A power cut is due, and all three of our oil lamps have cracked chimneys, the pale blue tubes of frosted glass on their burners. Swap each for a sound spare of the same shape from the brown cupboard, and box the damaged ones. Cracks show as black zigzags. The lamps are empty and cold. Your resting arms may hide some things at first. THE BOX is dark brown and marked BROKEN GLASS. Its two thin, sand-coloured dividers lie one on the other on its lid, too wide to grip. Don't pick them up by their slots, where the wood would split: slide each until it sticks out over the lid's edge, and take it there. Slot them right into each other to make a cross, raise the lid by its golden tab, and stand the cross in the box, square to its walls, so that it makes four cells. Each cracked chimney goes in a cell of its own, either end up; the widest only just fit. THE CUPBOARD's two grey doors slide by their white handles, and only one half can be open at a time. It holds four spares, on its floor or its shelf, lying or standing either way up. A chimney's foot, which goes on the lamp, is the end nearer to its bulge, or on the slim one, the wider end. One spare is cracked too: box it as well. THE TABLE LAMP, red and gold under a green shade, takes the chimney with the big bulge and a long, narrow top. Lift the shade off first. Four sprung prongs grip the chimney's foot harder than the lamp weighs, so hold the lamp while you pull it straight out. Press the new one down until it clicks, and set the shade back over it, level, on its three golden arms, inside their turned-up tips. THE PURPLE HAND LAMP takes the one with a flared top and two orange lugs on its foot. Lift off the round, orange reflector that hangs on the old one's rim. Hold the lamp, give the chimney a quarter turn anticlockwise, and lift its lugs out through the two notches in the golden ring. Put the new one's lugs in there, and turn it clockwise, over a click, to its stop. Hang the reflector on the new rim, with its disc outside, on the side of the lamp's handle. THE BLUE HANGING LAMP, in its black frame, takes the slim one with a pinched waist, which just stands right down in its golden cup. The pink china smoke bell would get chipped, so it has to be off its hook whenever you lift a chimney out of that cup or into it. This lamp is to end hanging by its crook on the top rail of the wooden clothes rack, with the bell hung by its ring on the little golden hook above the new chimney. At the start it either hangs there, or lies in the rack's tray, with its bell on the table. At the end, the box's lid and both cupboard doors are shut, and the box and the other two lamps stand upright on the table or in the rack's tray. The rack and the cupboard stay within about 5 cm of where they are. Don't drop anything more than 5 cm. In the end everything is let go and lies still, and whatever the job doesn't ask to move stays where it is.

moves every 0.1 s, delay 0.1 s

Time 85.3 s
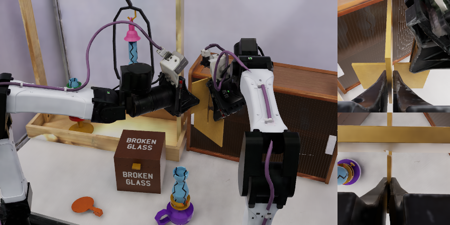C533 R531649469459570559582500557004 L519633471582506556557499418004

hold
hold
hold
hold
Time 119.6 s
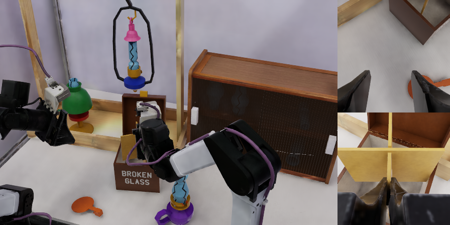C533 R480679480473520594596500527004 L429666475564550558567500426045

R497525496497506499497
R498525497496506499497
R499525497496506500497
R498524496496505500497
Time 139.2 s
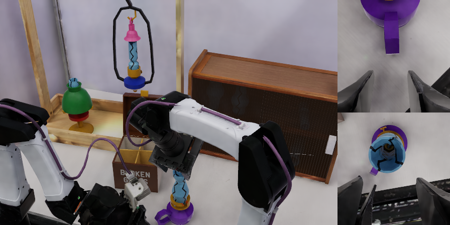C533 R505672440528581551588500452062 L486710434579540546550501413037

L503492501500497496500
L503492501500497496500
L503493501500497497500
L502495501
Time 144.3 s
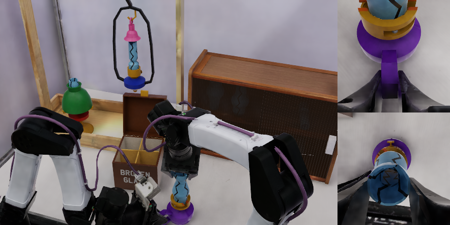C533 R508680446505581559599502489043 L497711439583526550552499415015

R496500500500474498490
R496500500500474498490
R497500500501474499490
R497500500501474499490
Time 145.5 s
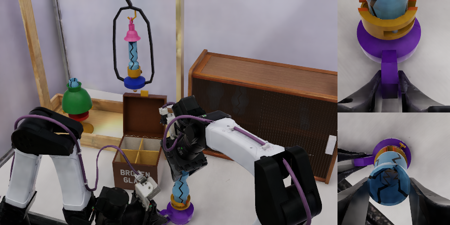C533 R507680446467581548584502554043 L497711439583526550552499415015

R497500498502473499490
R497500499502473498490
R497500499501474498490
R497500499501474498490
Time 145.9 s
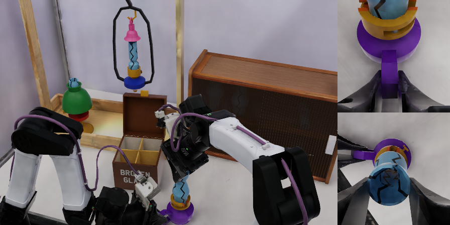C533 R507680445456580540568501573043 L497711439583526550552499415015

R497500500500474498490
R497499500500475498490
R497500499500476498490
R498500499501482499490
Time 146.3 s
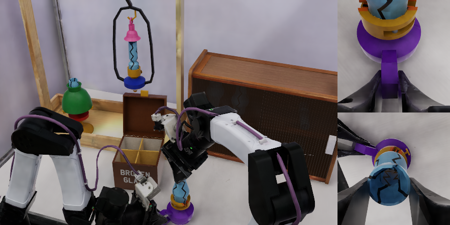C533 R507680446449581530552501586043 L497711439582526550552499415015

R498500499501488499490
R498500500500493499490
R499500501500496499490
R500500501500497499490
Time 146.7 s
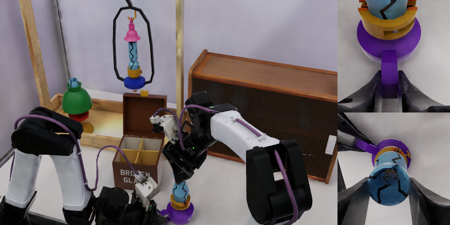C533 R507680445447580527546500589043 L497711439582526550552499415015

hold
R500497501
R500494501
R500490501
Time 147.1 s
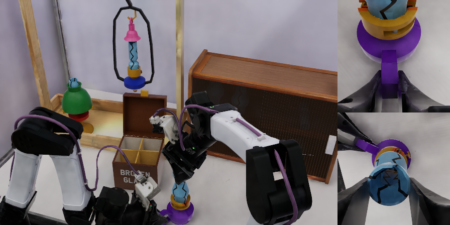C533 R507680445447580527545500589043 L497711439582526550552499415015

R500486501
R500480500
R500475500
R500472500
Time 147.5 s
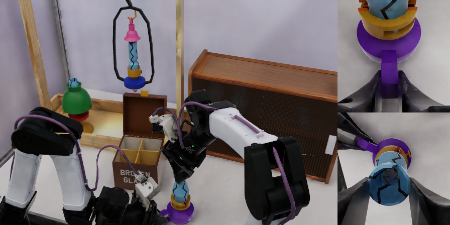C533 R507678445448582525545501589043 L497711439582526550552499415015

R499476500
R499479500
R498481500
R497479502
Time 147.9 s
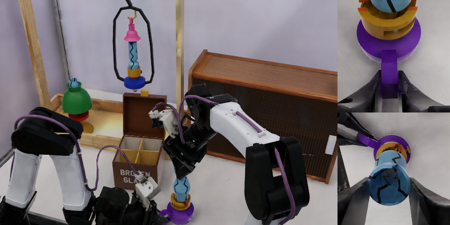C533 R508675445449583524545501590043 L497711439582527550552499415015

R496477504503500502490
R496477504503500502490
R496481503502500502490
R496484502502500502490
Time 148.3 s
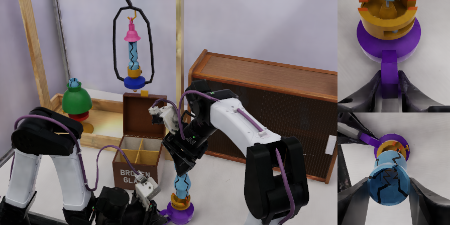C533 R508672445449583525545501589043 L497711439582527550552499415015

R496487502502500503490
R496488502502500503490
R495487503503500503490
R495487503503500503490
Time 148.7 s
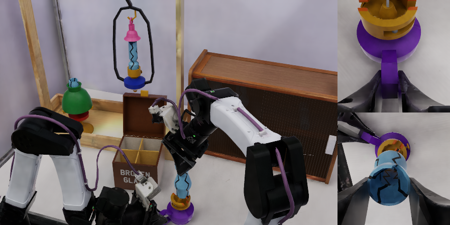C533 R508671445450583524545501589043 L497711439582527550552499415015

R495488503503500503490
R496491502502500502490
R497495500
R497497499
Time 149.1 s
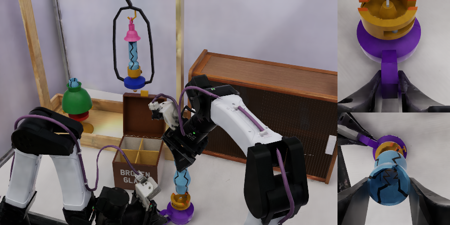C533 R508669446449582526545499589043 L497711439582527550552499415015

R498498499
R498499499
hold
hold
hold
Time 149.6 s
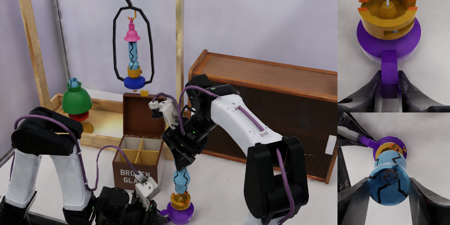C533 R508669446448582526545500589043 L497711439582527550552499415015

hold
hold
L499501500500500500522
L499501500500500500522
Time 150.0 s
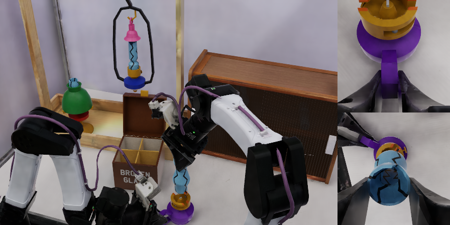C533 R508669446448582526545500589043 L497713439582529550552501414025

L499500500500500499519
L503490500500499495500
L506484500499499492500
L506485500499499493500
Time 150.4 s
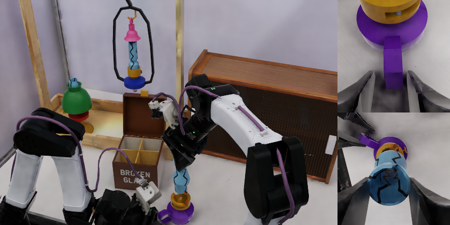C533 R508669446448582526545500589043 L495715439581532550552503414035

L496482493499499493500
L486481487499499494500
L477479483499499494500
L475477480499499494500
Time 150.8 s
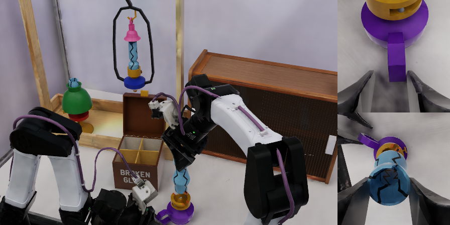C533 R508669446448582526545500589043 L492712437582529549551502414035

L481476487498497495539
L485476495498496496539
L489470507497493495527
L488467514497492496500
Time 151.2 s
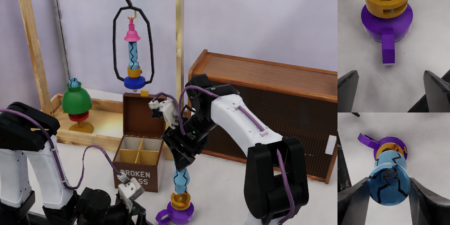C533 R508669446448581526545500589043 L487701434584523549552495415074

L486468522497491497500
L484470528498489499500
L484477531498488501500
L482484533498488503500
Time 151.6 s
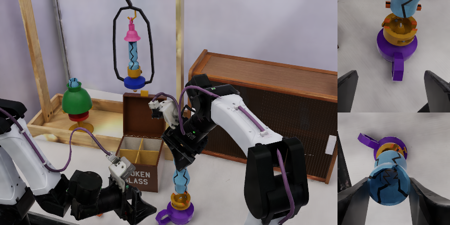C533 R508669446448581526545500589043 L484690440581519555558488419074

L483485535498487503500
L483482538498487502500
L489485526498490501500
L489484526498490501500
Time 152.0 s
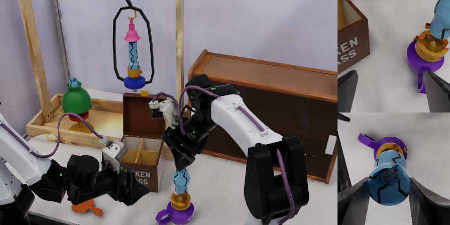C533 R508669446448581526545500589043 L478684452572520566569487429074

L488485527497490501500
L484482535497487500500
L489484527497490499500
R497494506501503500490 L489485524497491500500
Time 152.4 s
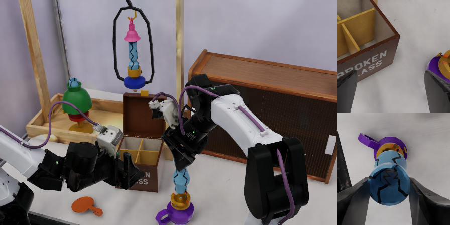C533 R508669446448581526545500589043 L473680462564520575577485438074

R493488512502506501490 L487487525497491501500
R490483518503509501490 L483484533497488500500
R484480527504512500490 L479480537497485499500
R481482533503515500490 L479480535496485499500
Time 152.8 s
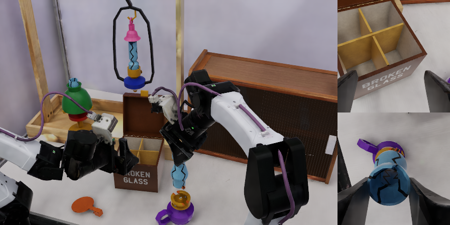C533 R504663450448579533551497586043 L466676473552521583586484451074

R480485538503517500490 L478482534496486499500
R486491531502514500490 L485487523497490499500
R485492533502514500490 L483487523496490499500
R481492536502514501490 L483486524496490499500
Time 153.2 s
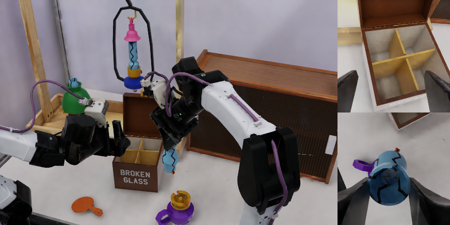C533 R500659457451578540560497580043 L460674481541523588591483462074

R475489542503515502490 L478481531496487498500
R480494534503512501490 L483484524497489498500
R480496534503513502490 L484485522497490499500
R479497535503513502490 L483487523496490499500
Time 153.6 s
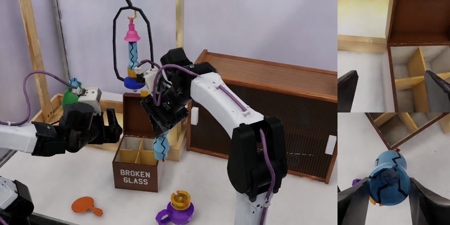C533 R493657467453576546568498573043 L453669491528525593595481476074

R473495543504514503490 L478484531495486499500
R478498536504511502490 L483487524496489499500
R479502534503511502490 L485489523496490499500
R479503532503511503490 L483490524495490500500
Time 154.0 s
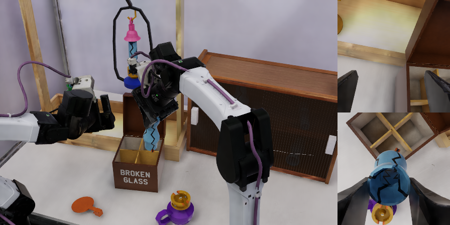C533 R487656475455574550574498568043 L447666498516527595597480489074

R473501538504511503490 L478487532494487499500
R478502531504509503490 L483487525496489499500
R480504528504509502490 L485489524496490499500
R483505525503508502490 L484492525495490500500
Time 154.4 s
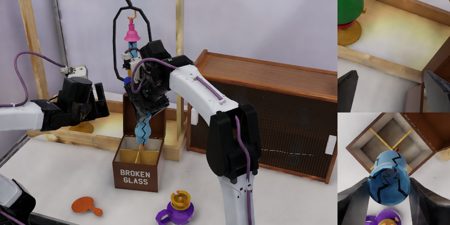C533 R480657483457572555579500562043 L439663508502531595598480504074

R480503529504509502490 L479489534494488500500
R482504526504507502490 L482489528495490500500
R483507523503507501490 L484490527494491500500
R485507520503506501490 L485493528493492501500
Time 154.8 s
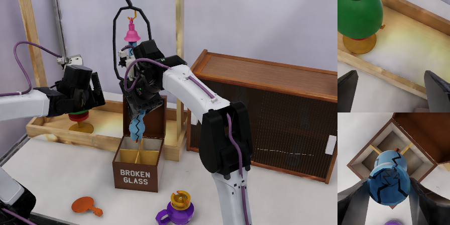C533 R476658487458570557581501559043 L433661517491534594597481516074

R484505523504507501490 L482493535492490502500
R486504520504506501490 L484496528493492501500
R490504515503505500490 L485498526492493503500
R494502511503504500490 L486500525491495503500
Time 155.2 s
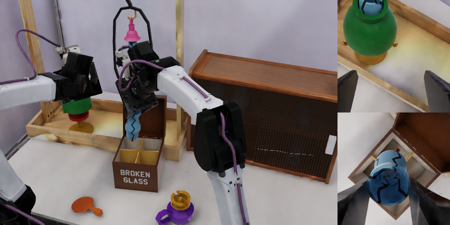C533 R473660491458569559583502556043 L427660528481541589595485527074

R496500509503503500490 L485498529491494504500
R496500509503503500490 L485500527491495504500
R496500509503502500490 L491501515493497503500
R496501508503502499490 L493501510493499503500
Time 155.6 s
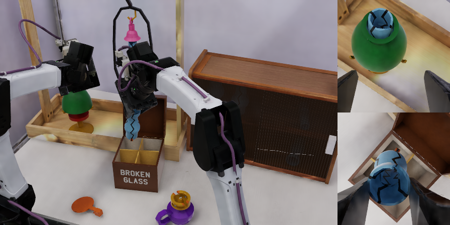C533 R472659492459568561584502555043 L423660536474546585594490534074

R497502506 L493501509494500504500
R499502503 L493499511494500504500
R500500501 L493500511494500504500
L495500509495500504500
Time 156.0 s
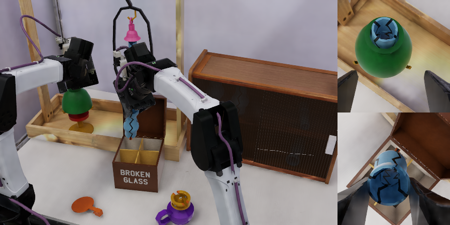C533 R472660493460568562584500554043 L421661539472548583593493536074

L495500508495500504500
L495500507495500504500
L494499508495500504500
L495498506496500503500
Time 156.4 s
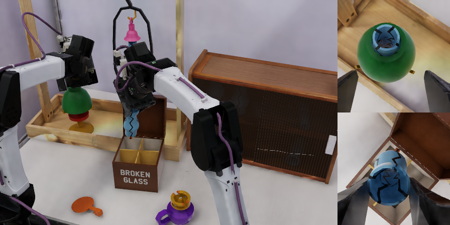C533 R472660494460568562584500554043 L420662542470551581593496537074

L497498504497501503500
L498498501498501502500
L499497501
L499497501
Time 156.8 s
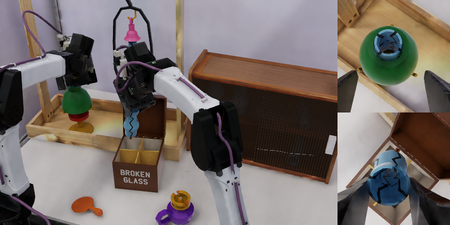C533 R472660494460568562584500554043 L419662542470551580593497537074

L499497501
L499497501
hold
hold
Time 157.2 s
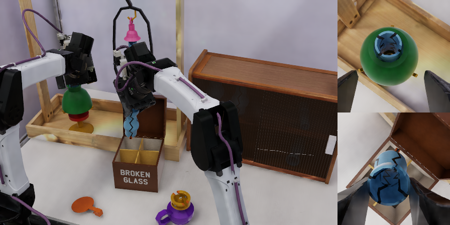C533 R472660494460568562584500554043 L419661542470552580593498536074

hold
hold
hold
hold
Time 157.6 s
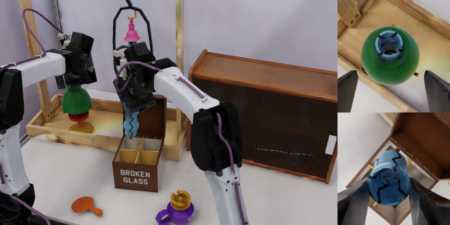C533 R472660494460568562584500554043 L419661542470552580593499536074

hold
R501503499 L499503505
R500506499498500500490 L497507509
R501509500 L494511514
R501512501497500500490 L494512517
R501516501497500500490 L495510518
R501519502496501500490 L497508519
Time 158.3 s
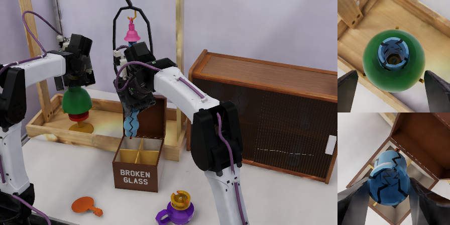C533 R472660494460568562584500554043 L416666546468554578593501537074

R500523502495501499490 L498507518
R500526503495501499490 L499505517
R499528503495500498490 L501501513503501499500
R500528503495500498490 L502496509503501499500
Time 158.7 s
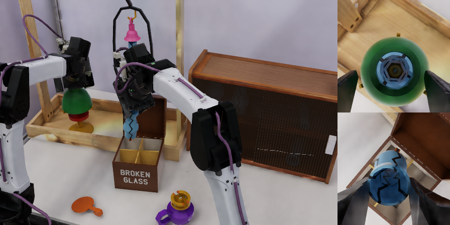C533 R471662494461569561584501554043 L414670549468555578593501537074

R499528503495500498490 L503493507504501499500
R500528504495500498490 L503493505504501499500
R500530504495500497490 L502494505503500499500
R500530504495500497490 L502495504503500499500
